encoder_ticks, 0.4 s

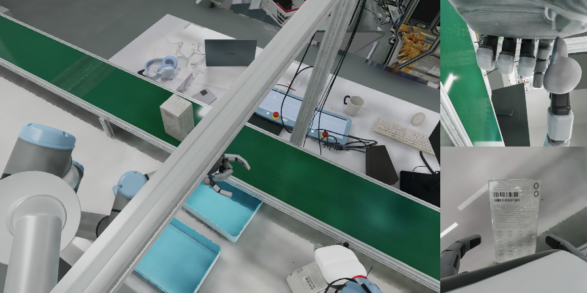R joints 40 -66 138 -253 -89 -124, 428 -246 221, 0 -1 -100, 55 84 -1, 98, tips -28 60 215, -29 180 214, -33 93 138, -54 91 136, -77 93 132. L joints -22 -109 -145 49 55 27, 461 127 388, 3 -100 0, 100 3 0, 99, tips 5 68 206, 4 189 204, 21 107 130, 41 110 127, 63 116 119. Camera 19 -113 1278, 48 33 -82, 56 -83 0
2508,1296,3619,-825,1037,637,98,-28,60,215,-29,180,214,-33,93,138,-54,91,136,-77,93,132,1801,806,395,2602,2678,2354,99,5,68,206,4,189,204,21,107,130,41,110,127,63,116,119

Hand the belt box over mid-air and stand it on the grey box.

2510,1297,3620,-826,1036,637,106,-28,61,215,-29,180,214,-33,93,138,-54,91,136,-77,93,132,1727,779,416,2660,2738,2429,106,5,68,206,4,188,204,21,107,130,41,110,127,63,116,119
